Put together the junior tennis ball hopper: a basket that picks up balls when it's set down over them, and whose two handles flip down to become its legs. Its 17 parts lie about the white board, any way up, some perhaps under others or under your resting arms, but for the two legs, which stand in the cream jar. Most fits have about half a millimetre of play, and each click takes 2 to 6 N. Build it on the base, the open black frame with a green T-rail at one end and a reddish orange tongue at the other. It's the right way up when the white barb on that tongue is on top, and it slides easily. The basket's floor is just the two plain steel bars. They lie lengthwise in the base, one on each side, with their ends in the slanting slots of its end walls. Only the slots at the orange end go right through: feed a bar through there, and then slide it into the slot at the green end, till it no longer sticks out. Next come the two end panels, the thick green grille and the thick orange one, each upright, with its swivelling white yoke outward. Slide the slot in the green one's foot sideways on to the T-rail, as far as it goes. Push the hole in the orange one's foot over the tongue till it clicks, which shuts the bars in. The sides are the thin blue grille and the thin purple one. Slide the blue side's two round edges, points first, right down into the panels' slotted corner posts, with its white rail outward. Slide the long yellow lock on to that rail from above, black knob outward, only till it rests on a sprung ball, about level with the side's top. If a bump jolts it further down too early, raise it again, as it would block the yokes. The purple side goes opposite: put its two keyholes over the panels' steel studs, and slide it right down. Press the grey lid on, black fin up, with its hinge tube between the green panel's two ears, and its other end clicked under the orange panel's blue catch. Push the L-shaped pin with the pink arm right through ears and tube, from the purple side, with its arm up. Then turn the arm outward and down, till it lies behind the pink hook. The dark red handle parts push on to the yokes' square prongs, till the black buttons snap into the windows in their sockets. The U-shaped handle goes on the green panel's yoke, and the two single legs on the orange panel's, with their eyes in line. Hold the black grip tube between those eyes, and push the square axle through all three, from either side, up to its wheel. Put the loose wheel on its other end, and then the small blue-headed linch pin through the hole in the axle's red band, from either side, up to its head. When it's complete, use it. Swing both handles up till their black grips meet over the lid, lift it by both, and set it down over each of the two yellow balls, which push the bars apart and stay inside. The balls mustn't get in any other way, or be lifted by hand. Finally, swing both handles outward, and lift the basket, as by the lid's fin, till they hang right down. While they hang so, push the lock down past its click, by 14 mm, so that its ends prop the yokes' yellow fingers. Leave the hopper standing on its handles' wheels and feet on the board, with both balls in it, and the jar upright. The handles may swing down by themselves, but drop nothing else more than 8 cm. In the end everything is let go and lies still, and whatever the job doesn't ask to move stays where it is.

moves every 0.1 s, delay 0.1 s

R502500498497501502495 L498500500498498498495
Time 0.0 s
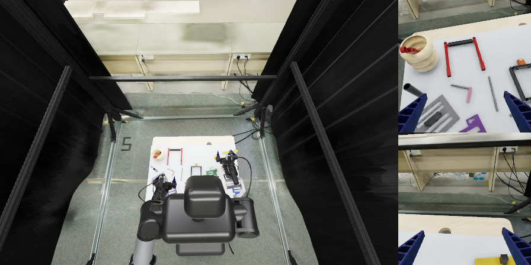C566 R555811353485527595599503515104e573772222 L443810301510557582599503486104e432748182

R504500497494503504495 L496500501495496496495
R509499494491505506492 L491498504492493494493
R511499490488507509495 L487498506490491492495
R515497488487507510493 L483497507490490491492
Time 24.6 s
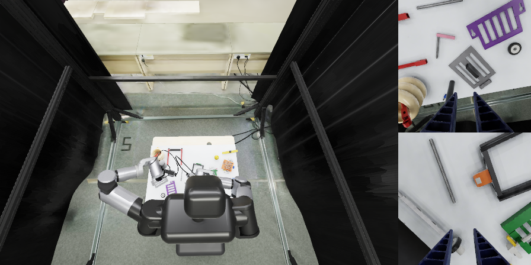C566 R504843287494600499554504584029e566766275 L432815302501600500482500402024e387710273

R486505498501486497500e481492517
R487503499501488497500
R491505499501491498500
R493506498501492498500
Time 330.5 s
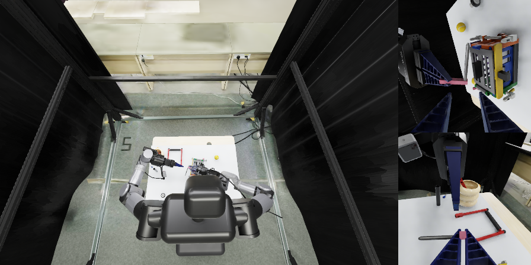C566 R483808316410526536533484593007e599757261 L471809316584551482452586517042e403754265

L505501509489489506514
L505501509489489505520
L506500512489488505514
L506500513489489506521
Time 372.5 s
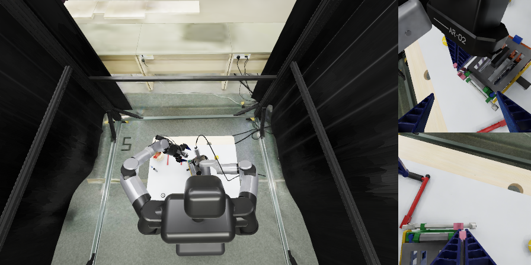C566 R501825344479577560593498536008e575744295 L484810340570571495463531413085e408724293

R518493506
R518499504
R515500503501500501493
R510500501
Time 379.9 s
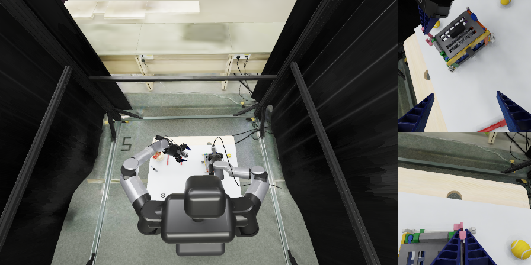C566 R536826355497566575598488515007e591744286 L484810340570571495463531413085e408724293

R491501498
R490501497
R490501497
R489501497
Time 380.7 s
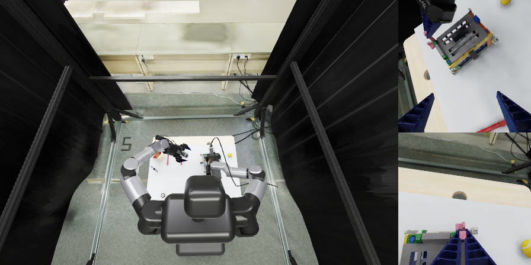C566 R531826354497566575598488515007e588746287 L484810340570571495463531413085e408724293

R492501497
R491501497
R490501497
R490502497
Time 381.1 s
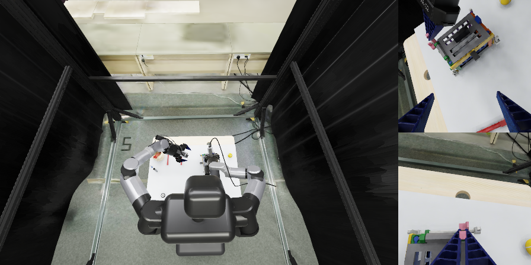C566 R529826353497566575598488515007e586747288 L484810340570571495463531413085e408724293

R491501497
R490501497
R490501497
R490502497
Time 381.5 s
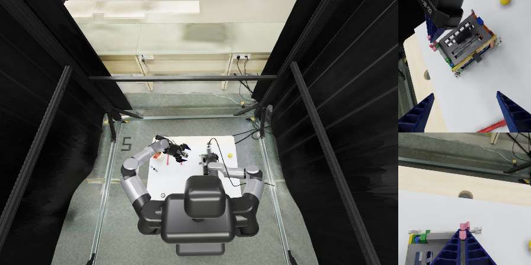C566 R527826353497566575598488515008e585748288 L484810340570571495463531413085e408724293

R492501497
R493501497
R494501498
R495501498
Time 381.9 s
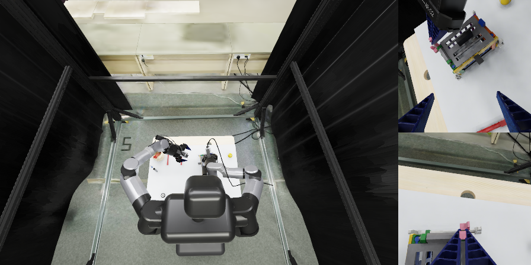C566 R525826353497566575598488515008e583748288 L484810340570571495463531413085e408724293

R496501498
R496501498
R496501498
R496501498
R497501498
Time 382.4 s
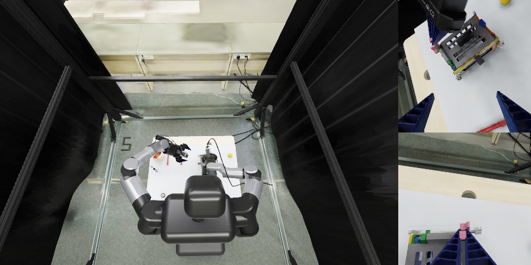C566 R525826352497566575598488515008e583748288 L484810340570571495463531413085e408724293

R498501499
hold
hold
hold
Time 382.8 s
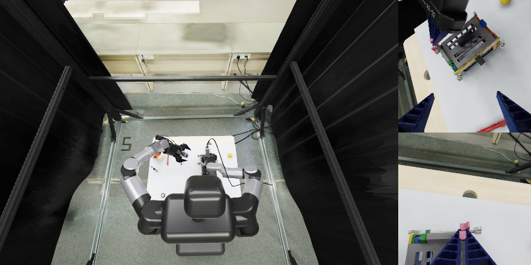C566 R524826352496567575598488516008e583748288 L484810340570571495463531413085e408724293

hold
R501501499
R502502499499500502493
R504503500499500503494
R507503501499500504493
R507503501499500504493
R507503500499501504493
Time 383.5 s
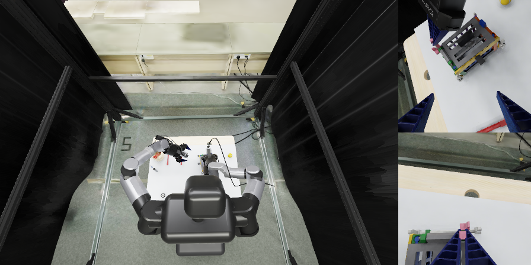C566 R525827353492567574598493517008e586748287 L484810340570571495463531413085e408724293

R507503500499501504493
R507503501499501504494
R506502501
R505502501500500502494
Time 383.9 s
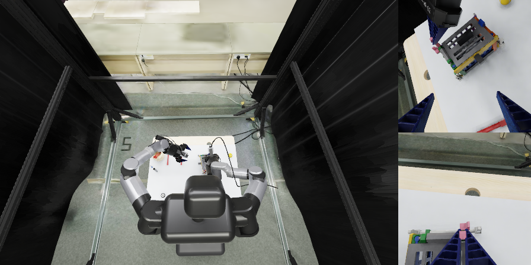C566 R527828353489568573599499516008e589747286 L484810340570571495463531413085e408724293

R505501501
R504501500
R504501500
R504501500
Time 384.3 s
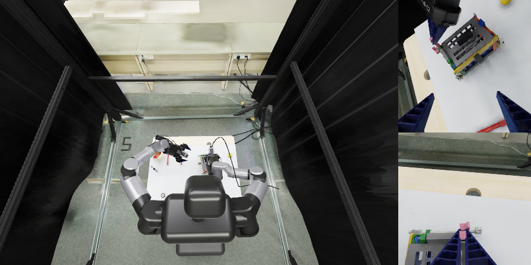C566 R527829353487568573599501517008e590746286 L484810340570571495463531413085e408724293

R504501500
R504501500
R504501500
R504501500
R503501500
R502501500
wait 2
R501501500499501499493
R500500500498500499493
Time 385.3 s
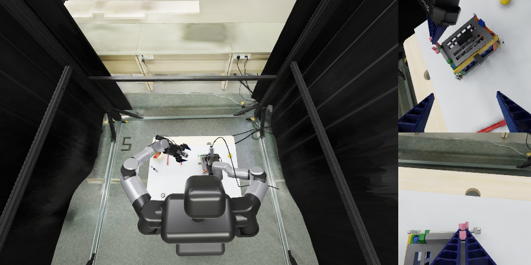C566 R527829353487568573599501517008e590746286 L484810340570571495463531413085e408724293

R498500501496499499494
R497500502494499499494
R497500503490500498494
R497500504487500498494
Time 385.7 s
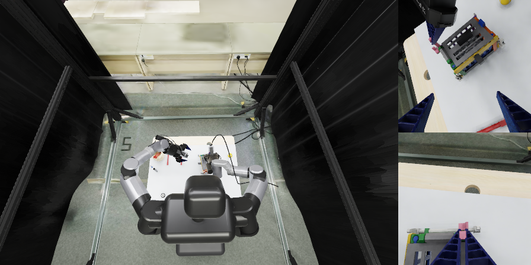C566 R527829353488572569599500517007e589745288 L484810340570571495463531413085e408724293

R497501504485499498494
R497501505484499498494
R497501505484500498494
R497501505484500498494
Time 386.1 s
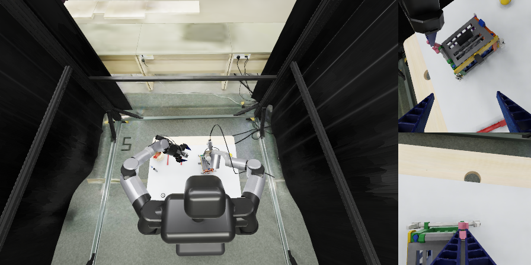C566 R527829355492587549599499517007e583737296 L484810340570571495463531413085e408724293

R497501505484500498494
R497502505485500498494
R498502505485500497494
R498502505484501497494
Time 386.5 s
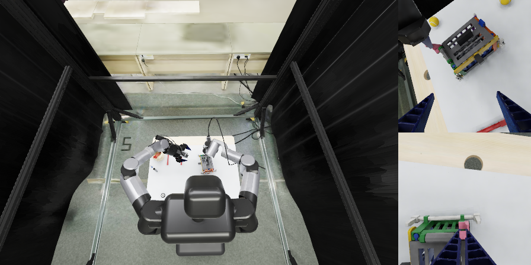C566 R526830356496596526598499518007e572734301 L484810340570571495463531413085e408724293

R498501504488501498494
R499501504492501499494
R499500503496500500494
R499499502
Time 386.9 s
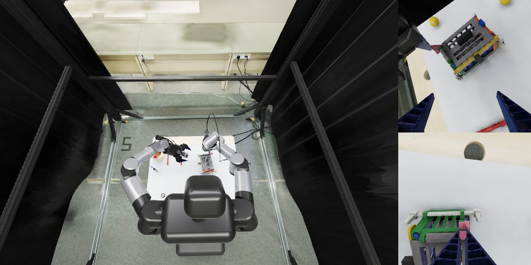C566 R526831357499599510598499518007e558734304 L484810340570571495463531413085e408724293

R499499501
R498499501
R498499501
R498499501
R498499501
R498499501
R498499501
R499499501
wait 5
R499499501500500500518
R499500501500500500518
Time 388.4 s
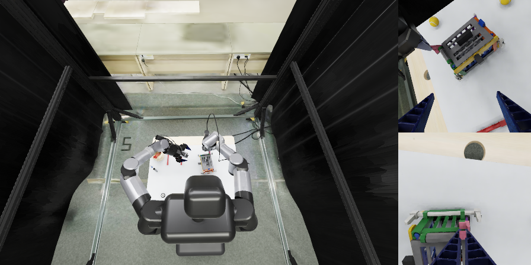C566 R526831357499600510598499517009e557734304 L484810340570571495463531413085e408724293

R499500500500500500513
hold
hold
hold
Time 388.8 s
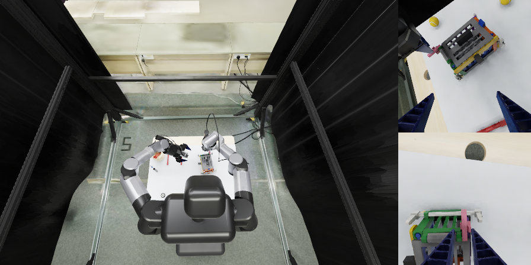C566 R525831357499600510598499518024e556734304 L484810340570571495463531413085e408724293

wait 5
R500495500
R500490499
R500482499
R499477498
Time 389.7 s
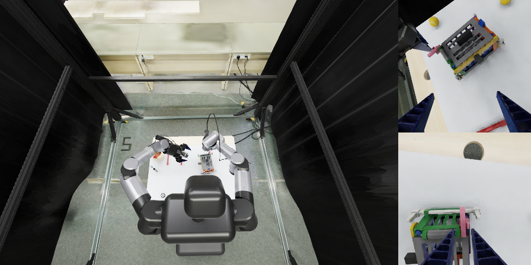C566 R526828357499600510599499517024e559732304 L484810340570571495463531413085e408724293

R496479490499500500505
R493483480498500500505
R490491471497499500507
R489496468497499500500
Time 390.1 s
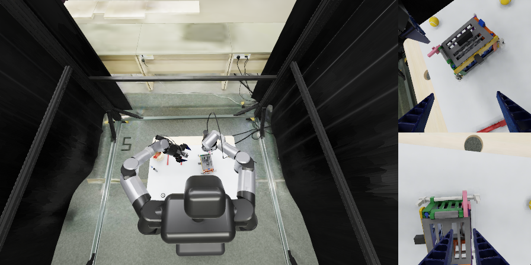C566 R525821351500600508599499516029e565729305 L484810340570571495463531413085e408724293

R491500468496499500500
R495500479
R496502483
R496504483498500500500
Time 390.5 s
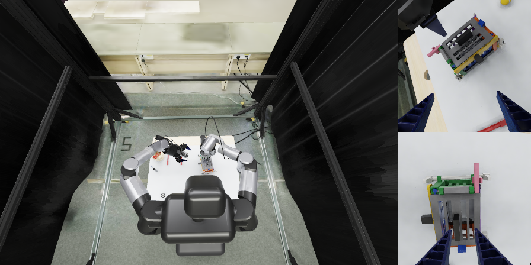C566 R522820341500600504599499516032e569729304 L484810340570571495463531413085e408724293

R496504483
R497503487498500500500
R498503490
R499503491498500499500
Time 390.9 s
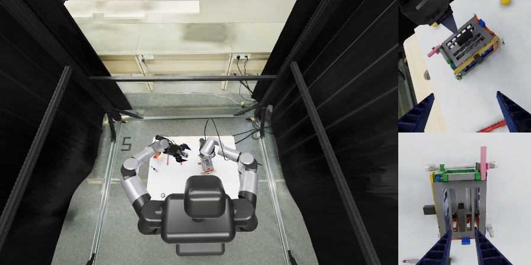C566 R521821335500600502599500516032e571730304 L484810340570571495463531413085e408724293

R499502493
R498504495
R499506496
R499508497
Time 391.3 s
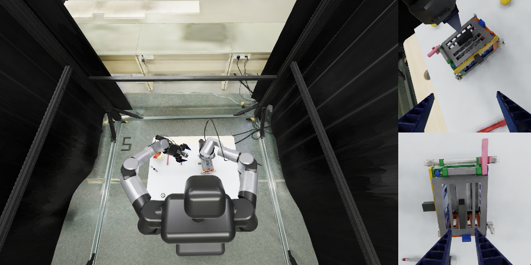C566 R521822333501600501599499516032e570730303 L484810340570571495463531413085e408724293

R499506498
R499503498
R500502499
R500502499
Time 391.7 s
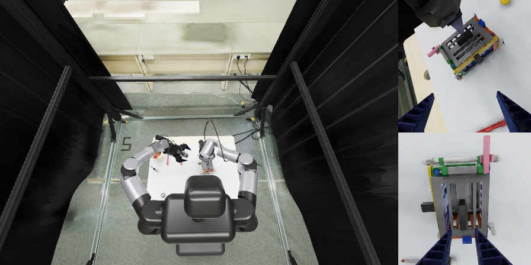C566 R521823333501600501599499516032e570731303 L484810340570571495463531413085e408724293

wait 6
R499502500
R499505500
R500507499
R501507499
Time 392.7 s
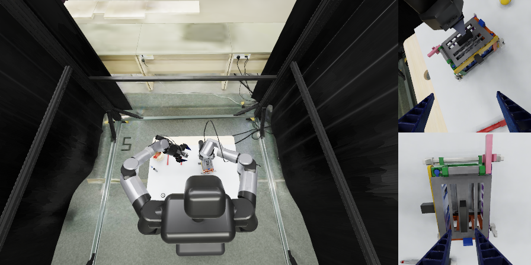C566 R520825332501600501599499516032e569732303 L484810340570571495463531413085e408724293

R500505499
R500505500
R500507500
R500506500
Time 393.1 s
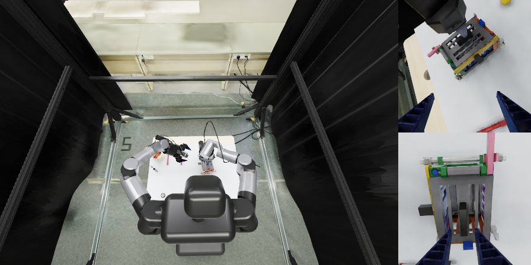C566 R520828332501600501599499516032e569733302 L484810340570571495463531413085e408724293

R500505499
R500506500
R500506500
R500506500
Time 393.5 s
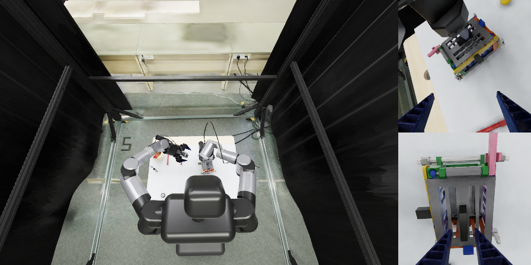C566 R520830332501600501599499516032e568735302 L484810340570571495463531413085e408724293

R500506500
R501505500
R501505500
R500507500
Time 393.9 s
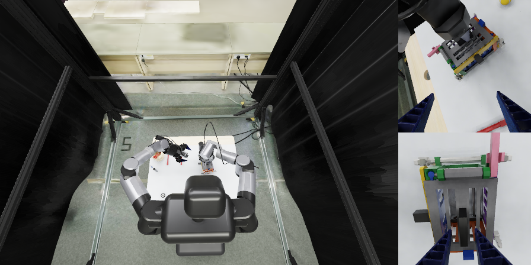C566 R521832332501600501599499516032e567736302 L484810340570571495463531413085e408724293

R500506499
R500504500
R500502500
hold
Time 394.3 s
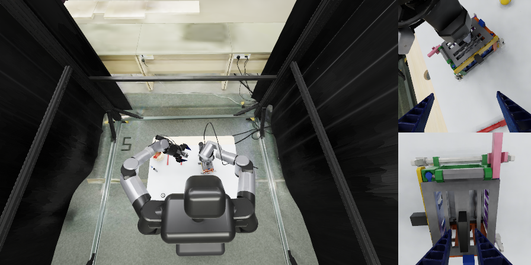C566 R520834332501600501599499516032e567737301 L484810340570571495463531413085e408724293

hold
hold
R500500500500499500468
R500500500500499500468
R500500500500500500482
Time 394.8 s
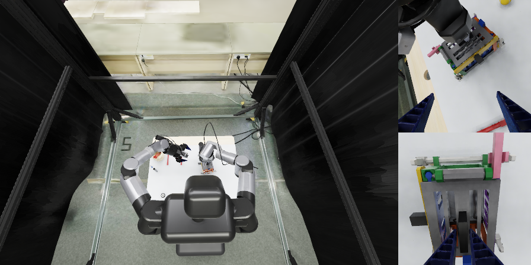C566 R521835332501600501599499517014e567737301 L484810340570571495463531413085e408724293

R500500500500500500491
R500500500500500500491
R500500500500500500491
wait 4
R499496499 L490501497
R497493498 L480502493
R490492493500503501491 L471503490
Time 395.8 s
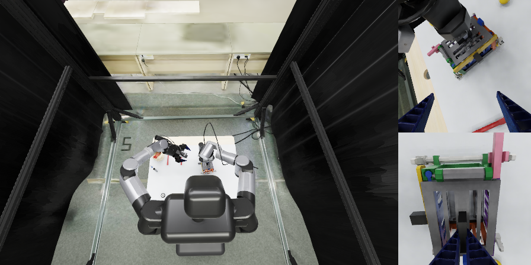C566 R520834331501600500599499517010e567737301 L481810339570571496463531413085e406723292

R483492489501504501491 L469502488e483488490
R481493486501503500491 L468503488e484486491
R477496482500503500491 L466504488
R474497480500503501491 L466503488
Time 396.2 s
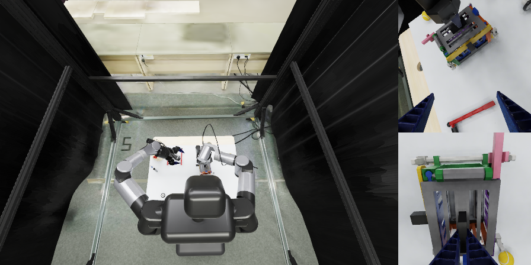C566 R515832326501600501599499511010e566737301 L469811334570571496463532413085e400720287

R473497479500503501491 L467504487
R476499480500503500491 L467503488
R476500481500503500491 L466503488
R478500481500503500491 L466503489
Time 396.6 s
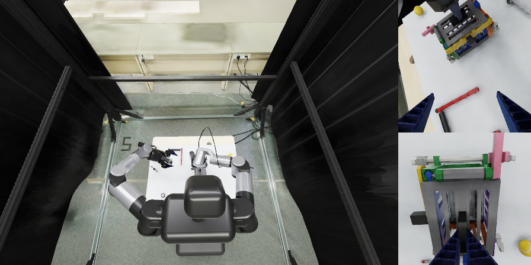C566 R505832317501600501600499506010e561739301 L455812328570571495462531413085e394719281

R485500487 L468503490
R492500494500501500491 L472503491
R497500498 L477503493
R497500498 L481502494
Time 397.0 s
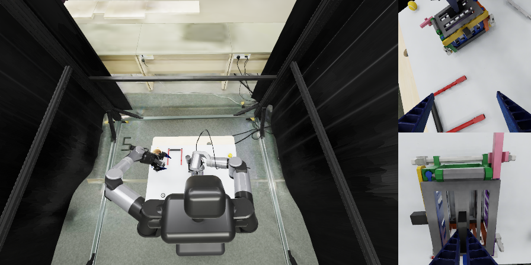C566 R500832312501600501600499503010e558741300 L443814324570571495462531413085e390719276

R497500498500501500491 L484501495
R497500499 L491500498
L493500498
L492500498
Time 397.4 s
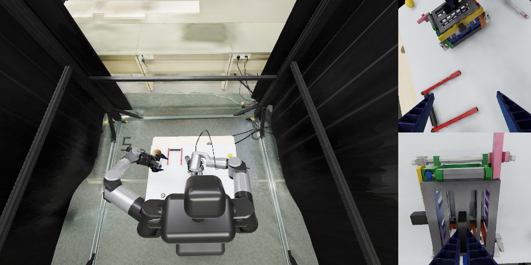C566 R499833311501600501600499503010e557741300 L439814322570571495463531413085e389719274

L491501498
L493500498
L494500498
L494500498
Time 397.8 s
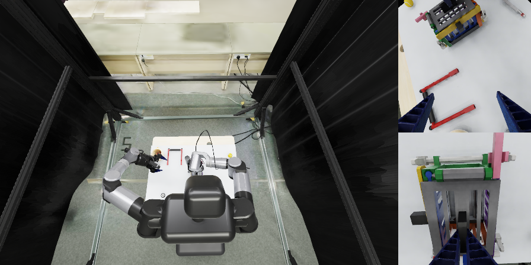C566 R499833311501600501600499502010e557741300 L436814321570571495463531413085e388719274

L494500499
L494500499
L496500499
L498500500
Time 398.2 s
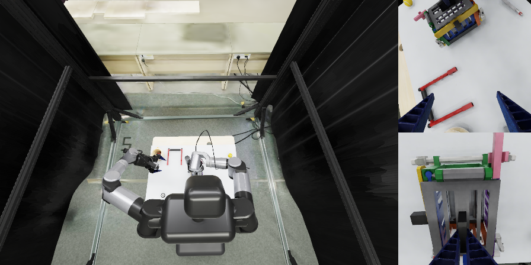C566 R499833312501600501600499502010e557741300 L434814320570571495463531413085e388719273

hold
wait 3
R501501500
R501503500
R501505500
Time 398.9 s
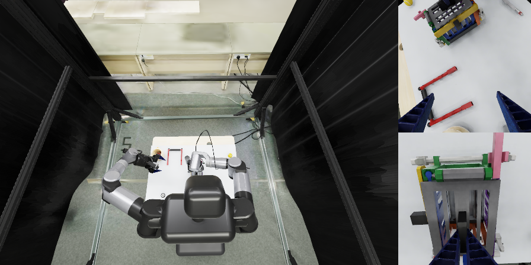C566 R499833312501600501600499502010e557741300 L434814320570571495463531413085e388719273

R501507499
R501506498
R501504499
R501502499
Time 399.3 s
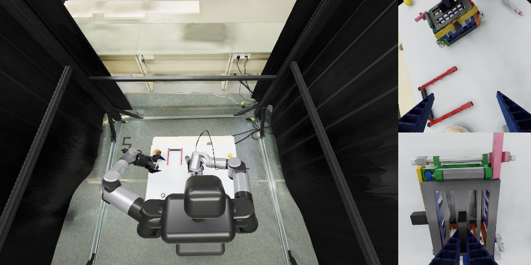C566 R499834312501600501600499502010e556742300 L434814320570571495463531413085e388719273

R501502498
R501502498
R501502498
R501501498
R501501498
R501501499
hold
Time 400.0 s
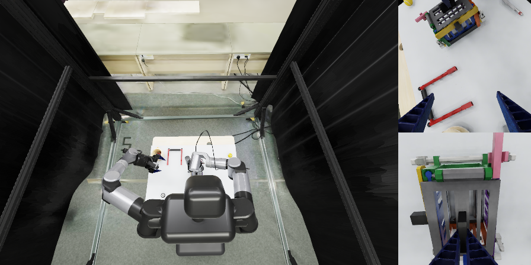C566 R499834312501600501600499502010e556742299 L434814320570571495463531413085e388719273

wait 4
R501501499500500500517
R501501499500500500517
R500501500500500500513
hold
hold
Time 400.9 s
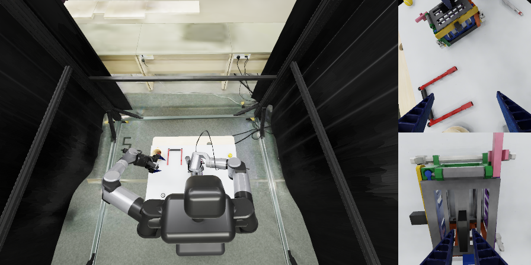C566 R499835312501600501600499502025e557742299 L434814320570571495463531413085e388719273

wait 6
L500500500503502501500
L499500500506505501500
L498500500511509501500
L497501501514512501500
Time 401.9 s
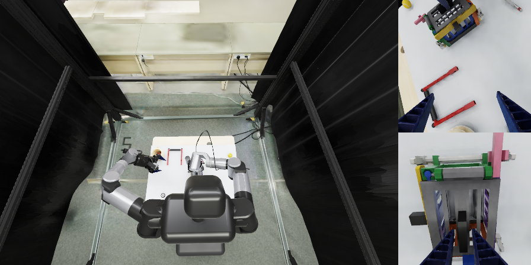C566 R499835312501600501600499502025e556742299 L434814320570572496459535415085e387718272

L497500501514513501500
L497500501514512502500
L497500501514512502505
L498500501513513501505
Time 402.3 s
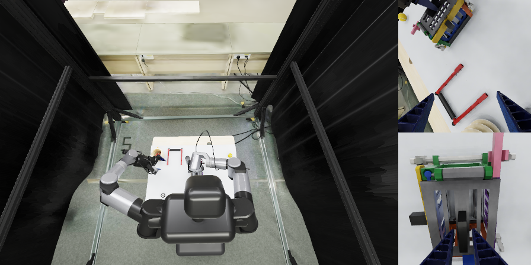C566 R499835312501600501600499502025e556742299 L433814321567574499443551436086e386717270

L497500502513513501500
L496500502513512502500
L495500502514512503500
L496500502514513502500
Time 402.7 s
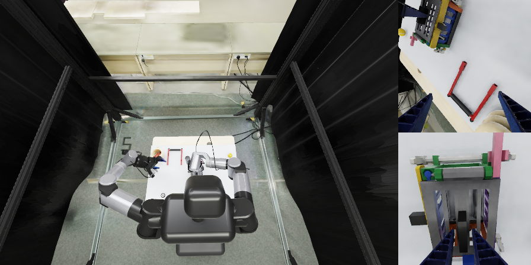C566 R499835312501600501600499502025e556742299 L432814321565576501431560460089e385717268

L496500502513513502500
L496500502513513502500
L496500503513513502500
L495500503513513503500
